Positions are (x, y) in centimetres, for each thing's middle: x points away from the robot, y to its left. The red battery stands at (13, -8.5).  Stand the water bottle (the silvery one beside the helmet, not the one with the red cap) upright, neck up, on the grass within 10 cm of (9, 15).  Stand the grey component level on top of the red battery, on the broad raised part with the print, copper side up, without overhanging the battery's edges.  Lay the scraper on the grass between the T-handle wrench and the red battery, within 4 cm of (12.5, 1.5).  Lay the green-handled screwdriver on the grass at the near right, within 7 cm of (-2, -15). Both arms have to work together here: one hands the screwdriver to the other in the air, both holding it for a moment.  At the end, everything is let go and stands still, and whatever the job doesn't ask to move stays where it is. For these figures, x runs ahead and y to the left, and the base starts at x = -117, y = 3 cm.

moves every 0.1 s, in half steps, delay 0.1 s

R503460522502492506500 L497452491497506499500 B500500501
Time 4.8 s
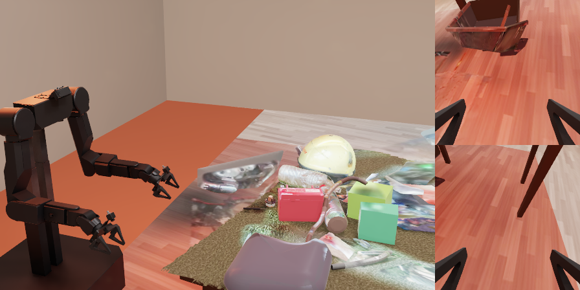C520 R397764662574555462465484408099e285738696 L443764791581555481468515406099e335738836

R506420542503484509500 L491408480494510500500
R517376554503478501500 L494364477490514491500
R516370545500478500500 L497356480492514488500
R520368540497480499500 L498360484492512490500
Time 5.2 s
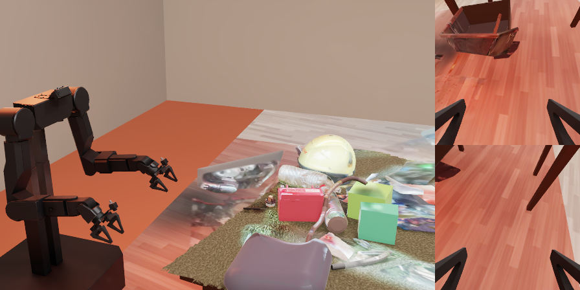C520 R396752673570567476478488403099e287738695 L440747787578556472460511409099e337737837

R522364543497480499500 L499360479492512490500
R519370548500478500500 L497362480492512490500
R518372547501480502500 L495362480490514491500
R517372543499480503500 L494364483492512490500
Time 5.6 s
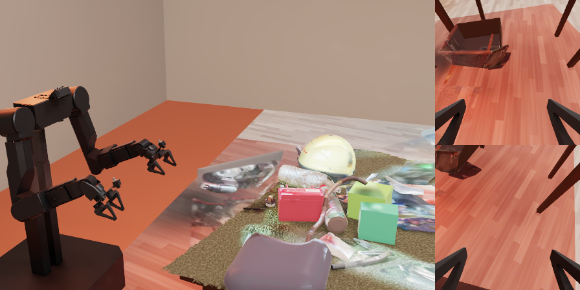C520 R398731683568573488493490401099e297735689 L439724782576553462452506412099e345735837

R519372548500478500500 L494364483492512490500
R518376551500480500500 L490366478490514491500
R517380554503480501500e572330276 L492366484495512491500
R504386528483476506500 L490368482493512492500
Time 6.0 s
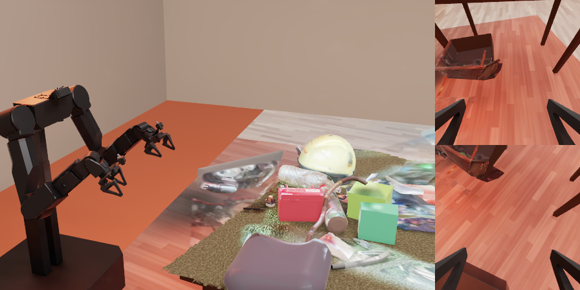C520 R401710697564577506508501400099e312720673 L437700778573550454445504417099e357730835

R506384530485478505500 L492368482492512490500
R508392565498474505500e588318423 L489372481493512492500e591438513
R508392552495478504500 L489372481493514492500e597424523
R507390538496482506500 L487376481499516490500
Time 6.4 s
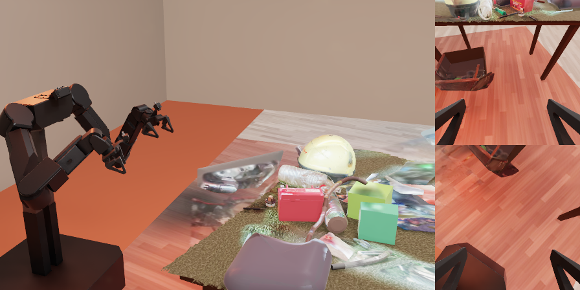C520 R401689705558581513523499403099e327684648 L436675774570545445438500421099e374720834

R508394548500480506500e555356489 L488378477494514494500
R512430521497490499500 L489426481496510495500e558426539
R512470498 L497474503507502491500e520464533
R504510494 L494512500
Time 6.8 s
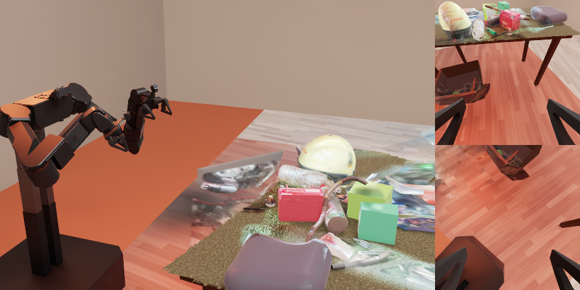C520 R402674712555581519533500406099e335665645 L435658772569541440434500425099e387706839

R502510495 L492512494
R502508495 L492508496
R502506495 L492506496
R503502497 L494504496
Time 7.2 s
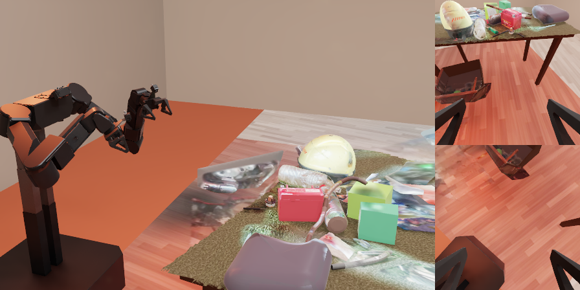C520 R402675712554582519532500405099e335665645 L435660772568542440434500425099e387706840

L497502497
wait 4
B505498501
B509496502
B514494503
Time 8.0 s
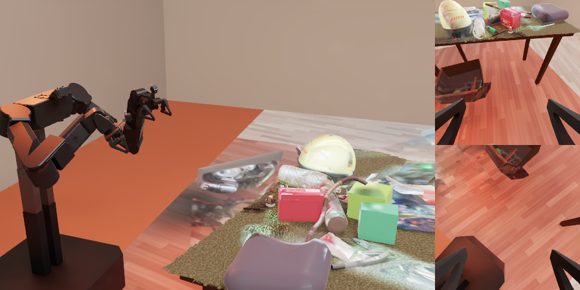C520 R402675712554582519532500405099e336665645 L435660772568542440434501425099e387707840

B517492504
B518491504
B519490504
B518490504
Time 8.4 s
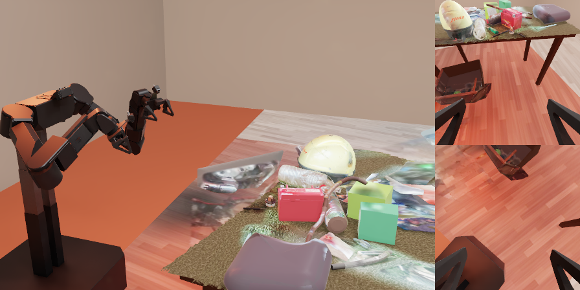C520 R406675710554582519533500406099e340665642 L438660770569542440434501425099e390707838

B518490504
B518490504
B518491504
B519491503
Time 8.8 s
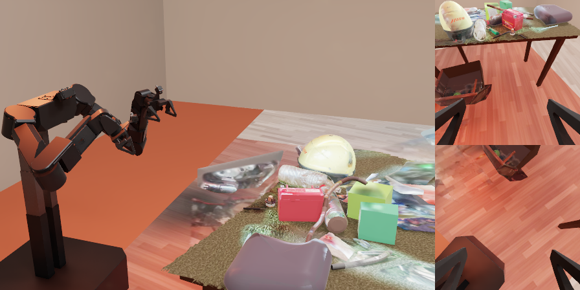C520 R410675707554582519534500406099e344665639 L441660767569542441435501424099e393707835

B519491503
B519490504
B518490504
B518490504
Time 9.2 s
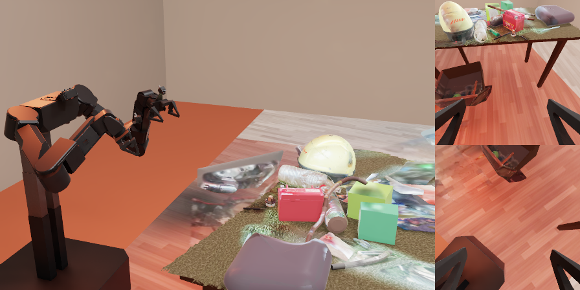C520 R415675704554582520534500406099e349665636 L445660765570542441435501424099e396707832

B518490504
B518491503
B518491503
B518491504
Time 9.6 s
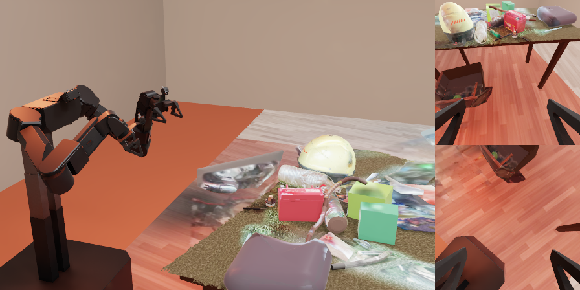C520 R419675702553582520535500406099e353665633 L449660763570542442436501423099e399707830

B518491504
B518490504
B519490504
B519490504
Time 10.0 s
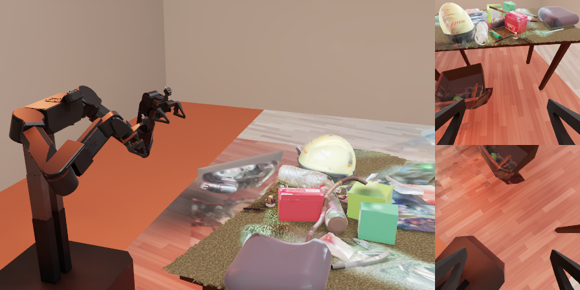C520 R423675699553582521536500407099e358665630 L452660760570542443437501423099e402707827

B519490503
B519491504
B518491504
B518491504
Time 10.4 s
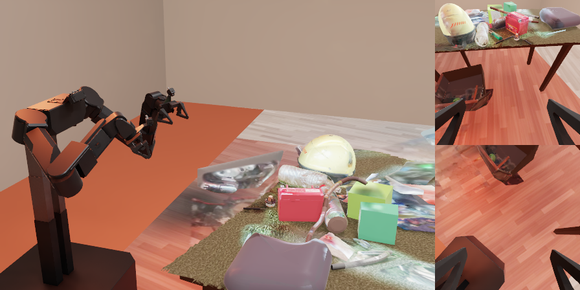C520 R427675697553582521536500407099e363665627 L456660758571542443437501422099e405707824

B518491504
B518490503
B518490503
B518490503
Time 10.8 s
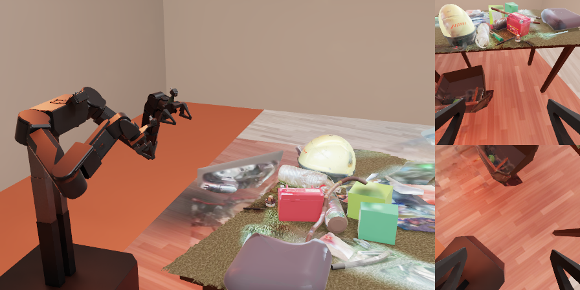C520 R431675694553582521537500407099e368665624 L460660756571542444438501422099e408707822

B518490504
B518491504
B518491504
B519491504
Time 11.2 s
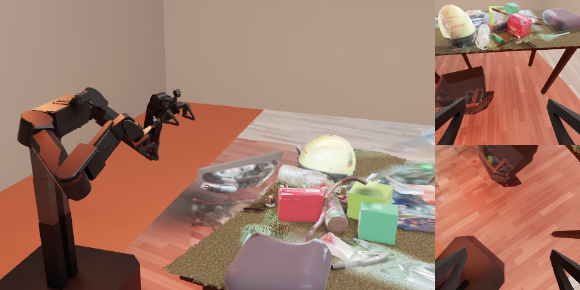C520 R435675692553582522538500407099e372665621 L463660754572542444438501421099e411707819

B519491504
B519490504
B518490503
B518490503
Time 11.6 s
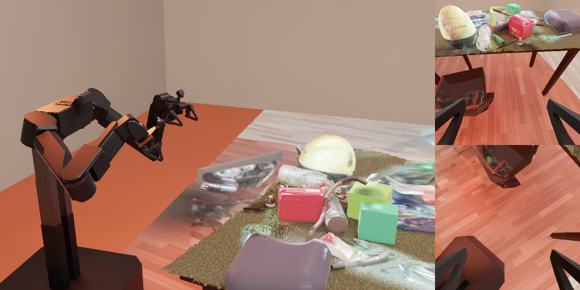C520 R439675690553582522539500408099e377665618 L467660752572542445439501421099e415707817

B518490504
B518491504
B518491504
B518491504
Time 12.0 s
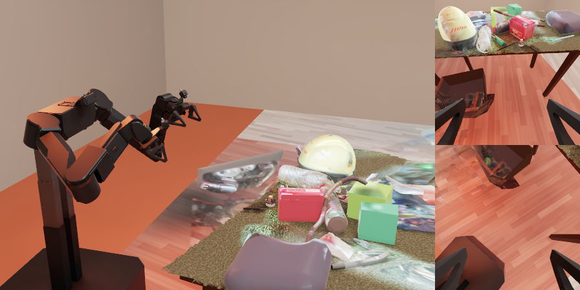C520 R444675687552582523539500408099e382665616 L471660749573542445440501420099e418707814

B518491504
B518490504
B519490504
B519490503
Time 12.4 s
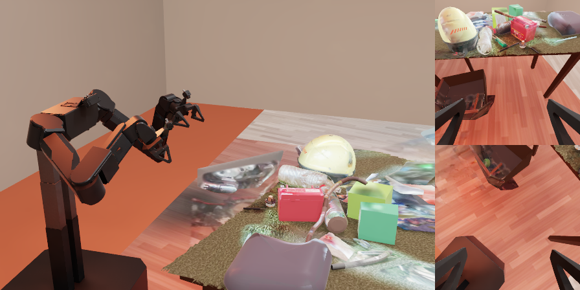C520 R448675685552582523540500408099e386665613 L475660747573542446440501420099e421707812

B519490503
B518491504
B518491504
B518491504
